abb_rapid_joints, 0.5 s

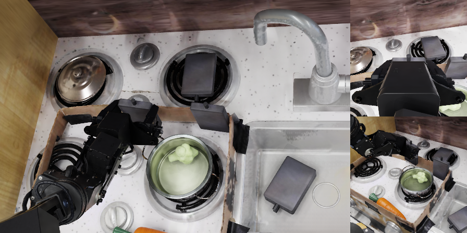R joints 23 2 57 45 -32 -18, 304 64 90, 83 -7 -55, -14 -99 -9, 48. Camera 9 -191 705, 41 28 -87, 9 -96 -26
MoveAbsJ [22.9,2.4,56.9,45.2,-32.0,-17.7], vmax, fine, tool0;
g_MoveTo 47.7;

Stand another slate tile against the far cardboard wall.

MoveAbsJ [23.9,7.2,54.7,43.2,-33.6,-20.4], vmax, fine, tool0;
g_MoveTo 40.6;
